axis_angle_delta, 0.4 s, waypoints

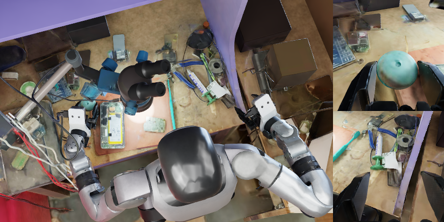R 164 -232 139, 79 29 -54, 34 -94 -1, 59. L 315 220 42, 85 -38 -36, -40 -92 3, 46. Camera -104 81 1288, 26 -7 -96, -27 -96 0

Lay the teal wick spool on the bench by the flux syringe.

right position: 0.0 0.0 0.0; gripper: 6.1
left position: -9.9 -12.1 3.0; rotation: 0.20 0.27 -0.94 22.3; gripper: 0.1
